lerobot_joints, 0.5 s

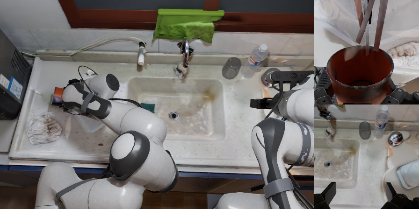R joints -3 -63 -7 -162 -3 126 -10, 345 -357 389, 45 -1 -89, 3 -100 2, 88. L joints -84 58 73 -147 -11 157 82, 463 453 116, 7 78 -63, -100 2 -9, 86. Camera -14 -10 1171, 40 3 -92, 4 -100 -1
{"right_j1.pos": -3.4, "right_j2.pos": -63.3, "right_j3.pos": -6.7, "right_j4.pos": -162.3, "right_j5.pos": -3.0, "right_j6.pos": 125.7, "right_j7.pos": -9.8, "right_grip.pos": 100, "left_j1.pos": -83.9, "left_j2.pos": 58.5, "left_j3.pos": 72.5, "left_j4.pos": -146.5, "left_j5.pos": -11.3, "left_j6.pos": 156.7, "left_j7.pos": 81.7, "left_grip.pos": 97}

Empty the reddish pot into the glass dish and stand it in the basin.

{"right_j1.pos": -3.4, "right_j2.pos": -63.3, "right_j3.pos": -6.7, "right_j4.pos": -162.3, "right_j5.pos": -3.0, "right_j6.pos": 125.7, "right_j7.pos": -9.8, "right_grip.pos": 100, "left_j1.pos": -77.6, "left_j2.pos": 59.8, "left_j3.pos": 72.8, "left_j4.pos": -146.5, "left_j5.pos": -9.3, "left_j6.pos": 163.5, "left_j7.pos": 84.9, "left_grip.pos": 51}
